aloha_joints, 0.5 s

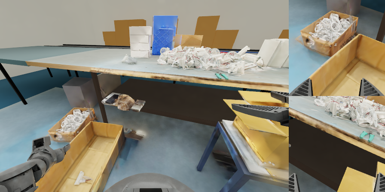R joints -103 -34 124 -167 128 -66 -16, 326 -332 806, 93 1 -36, 12 -95 28, 119. L joints 87 16 -33 -143 -57 56 37, 405 497 438, 69 37 -62, 47 -88 0, 74. Base. Camera 37 25 991, 87 0 -50, 0 -100 0
[1.514, 0.271, -0.579, -2.492, -0.991, 0.983, 0.648, 0.62, -1.800, -0.599, 2.157, -2.909, 2.235, -1.160, -0.284, 0.99, 0.000, 0.000, 0.000]

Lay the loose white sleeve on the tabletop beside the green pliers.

[1.514, 0.271, -0.579, -2.492, -0.991, 0.983, 0.648, 0.63, -1.800, -0.599, 2.157, -2.909, 2.235, -1.160, -0.284, 0.99, 0.024, -0.004, 0.025]
